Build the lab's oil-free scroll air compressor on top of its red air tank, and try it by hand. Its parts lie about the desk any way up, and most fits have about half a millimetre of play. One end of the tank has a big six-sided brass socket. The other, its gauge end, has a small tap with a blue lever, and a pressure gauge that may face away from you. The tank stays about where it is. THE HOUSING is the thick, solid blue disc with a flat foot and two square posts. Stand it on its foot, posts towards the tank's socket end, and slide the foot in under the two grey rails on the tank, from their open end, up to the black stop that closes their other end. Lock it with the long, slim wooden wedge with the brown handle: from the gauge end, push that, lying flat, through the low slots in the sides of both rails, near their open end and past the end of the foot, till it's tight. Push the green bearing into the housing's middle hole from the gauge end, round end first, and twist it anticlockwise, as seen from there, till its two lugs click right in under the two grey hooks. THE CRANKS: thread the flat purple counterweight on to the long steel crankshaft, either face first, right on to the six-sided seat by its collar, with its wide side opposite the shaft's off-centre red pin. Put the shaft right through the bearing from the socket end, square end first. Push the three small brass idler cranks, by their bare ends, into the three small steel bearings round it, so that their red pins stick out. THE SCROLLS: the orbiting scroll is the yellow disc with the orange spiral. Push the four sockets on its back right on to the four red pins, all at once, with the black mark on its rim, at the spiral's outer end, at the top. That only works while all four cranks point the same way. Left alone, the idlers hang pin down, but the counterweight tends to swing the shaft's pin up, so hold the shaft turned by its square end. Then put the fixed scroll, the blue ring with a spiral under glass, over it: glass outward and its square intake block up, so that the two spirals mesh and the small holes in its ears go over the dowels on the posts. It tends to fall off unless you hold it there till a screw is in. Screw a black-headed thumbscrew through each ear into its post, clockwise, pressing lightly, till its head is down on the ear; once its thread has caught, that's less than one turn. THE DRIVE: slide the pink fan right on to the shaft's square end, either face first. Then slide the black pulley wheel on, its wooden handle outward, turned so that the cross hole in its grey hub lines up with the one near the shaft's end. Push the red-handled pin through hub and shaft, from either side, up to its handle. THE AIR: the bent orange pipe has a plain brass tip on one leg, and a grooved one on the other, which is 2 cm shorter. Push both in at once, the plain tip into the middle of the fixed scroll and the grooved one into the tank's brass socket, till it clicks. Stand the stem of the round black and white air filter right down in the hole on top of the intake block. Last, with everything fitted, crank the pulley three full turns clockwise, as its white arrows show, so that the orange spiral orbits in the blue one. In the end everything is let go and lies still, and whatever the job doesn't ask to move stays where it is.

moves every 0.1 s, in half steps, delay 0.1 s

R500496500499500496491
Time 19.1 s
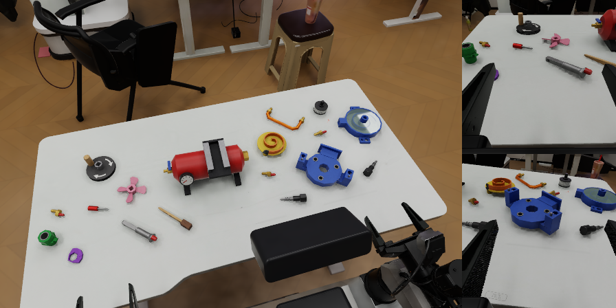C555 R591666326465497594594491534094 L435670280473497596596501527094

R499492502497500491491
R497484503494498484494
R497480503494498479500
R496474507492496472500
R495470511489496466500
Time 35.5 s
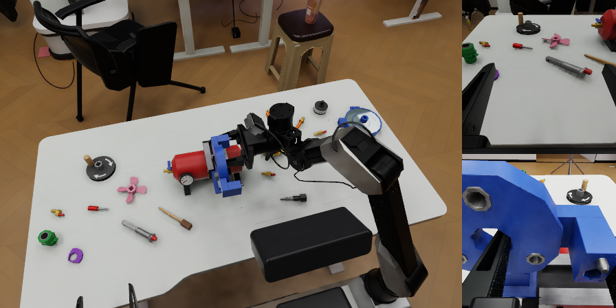C555 R487657360403504477476498597067 L435670280473497596596501527094

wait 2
R499502502
R499502504
R498502506
R497502510
R498502514
R498502514
R498502514501500498490
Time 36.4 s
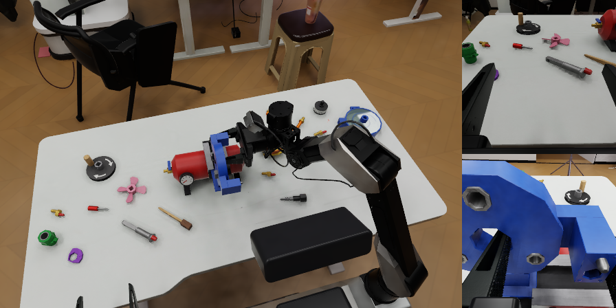C555 R487657362403504476476498597067 L435670280473497596596501527094

R496500513502500499490
R496500513
R498500514
R498500514502500501490
R498500514
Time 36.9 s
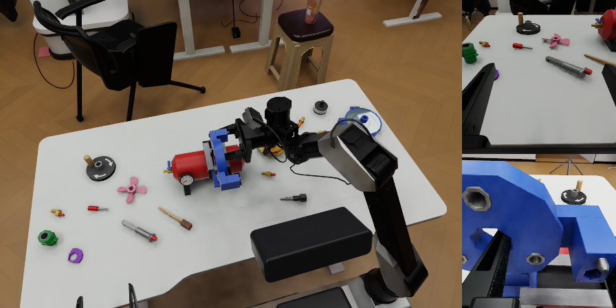C555 R486657365403504476476497597067 L435670280473497596596501527094

R497500516
R496500520
R497500518
R497500518
R496500522
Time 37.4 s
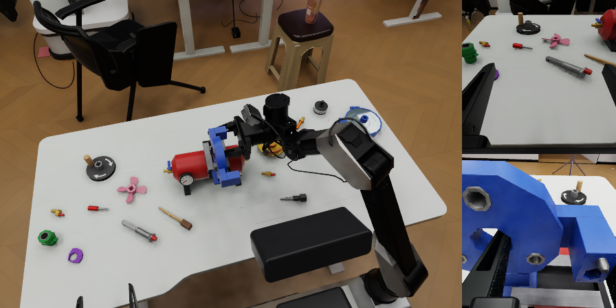C555 R485657367404504474474498596067 L435670280473497596596501527094

R495500524502506501490
R500500500500500500490
R500500500500500500490
hold
hold
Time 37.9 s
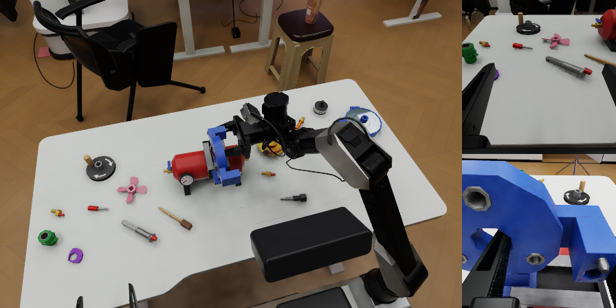C555 R485658367404504472472499596067 L435670280473497596596501527094

hold
R498500506
R497502510
R496502513500498500490
R495500517500498500490
R497500518504502501490
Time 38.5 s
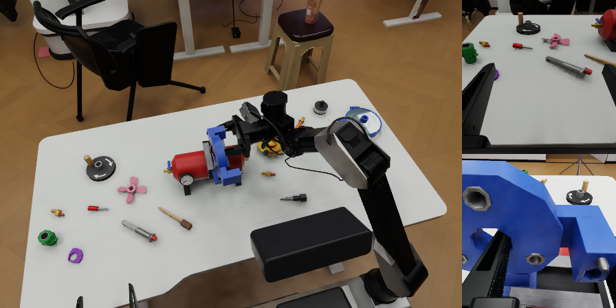C555 R485658367405504469469500595067 L435670280473497596596501527094

R500500500500500500490
R500500500
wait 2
R498500506
R497500510
R496500513500498500490
R495500515500496500490
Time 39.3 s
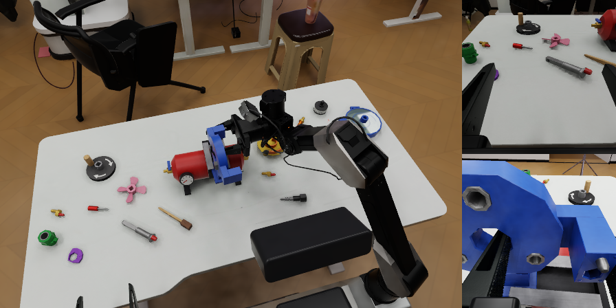C555 R485658368406504467467501594067 L435670280473497596596501527094

R495498515504500501490
R497498516508506502490
R498498520504510501490
R497500524502514501490
R495500530498510499490
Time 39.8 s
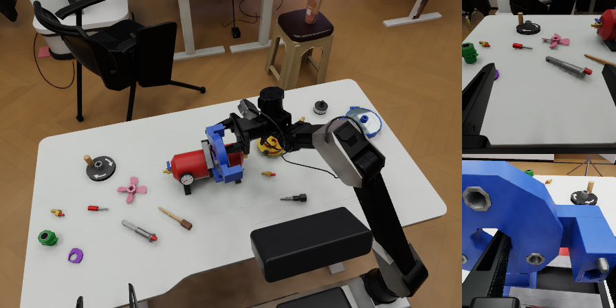C555 R484658368407504465465501594067 L435670280473497596596501527094

R494500534496508499490
R500500500500500500490
R500500500
hold
hold
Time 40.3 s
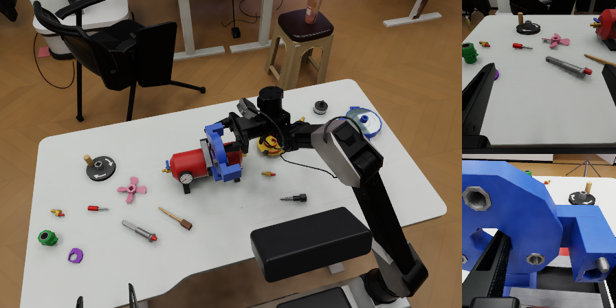C555 R484658369406504465465501594067 L435670280473497596596501527094

hold
hold
R500500506
R499500510
R498500514498496499490
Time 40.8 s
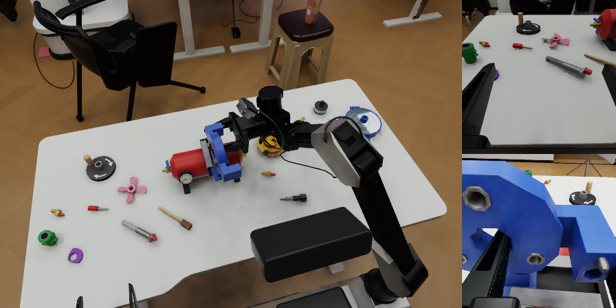C555 R484658369407504464464501593067 L435670280473497596596501527094

R497500516498496499490
R497500516502500501490
R498498514506506502490
R497500518502510501490
R500500500500500500490
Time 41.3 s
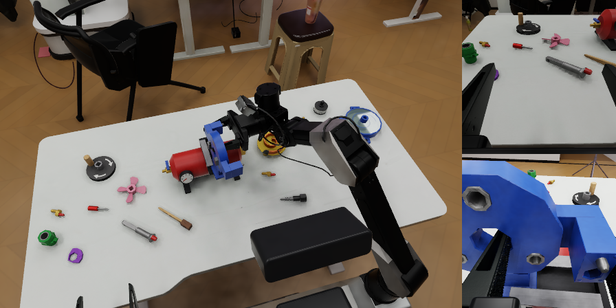C555 R483658370408503461461501592067 L435670280473497596596501527094

hold
hold
hold
R498500506
R497500510
